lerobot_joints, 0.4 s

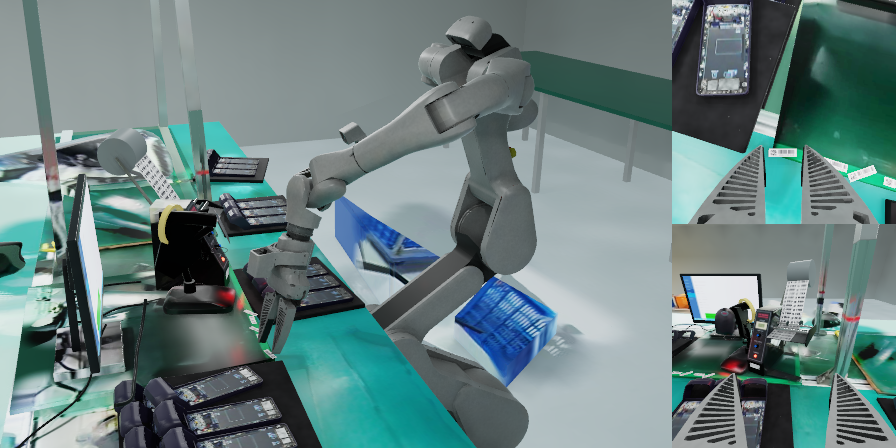R joints -144 3 8 -166 4 -23 8, 355 -244 219, 93 4 -36, 4 -100 0, 119. L joints -27 45 127 -90 -151 17 46, 594 252 31, 30 7 -95, 24 -97 0, 50. Camera 960 1691 841, -32 -88 -34, -94 34 0
{"right_j1.pos": -144.1, "right_j2.pos": 3.4, "right_j3.pos": 7.6, "right_j4.pos": -166.4, "right_j5.pos": 3.6, "right_j6.pos": -23.1, "right_j7.pos": 7.8, "right_grip.pos": 99, "left_j1.pos": -26.6, "left_j2.pos": 45.1, "left_j3.pos": 127.2, "left_j4.pos": -90.0, "left_j5.pos": -150.7, "left_j6.pos": 16.9, "left_j7.pos": 46.4, "left_grip.pos": 41}

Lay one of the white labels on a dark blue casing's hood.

{"right_j1.pos": -144.1, "right_j2.pos": 3.4, "right_j3.pos": 7.6, "right_j4.pos": -166.4, "right_j5.pos": 3.6, "right_j6.pos": -23.1, "right_j7.pos": 7.8, "right_grip.pos": 99, "left_j1.pos": -27.4, "left_j2.pos": 43.2, "left_j3.pos": 130.2, "left_j4.pos": -88.7, "left_j5.pos": -151.6, "left_j6.pos": 16.0, "left_j7.pos": 44.2, "left_grip.pos": 42}
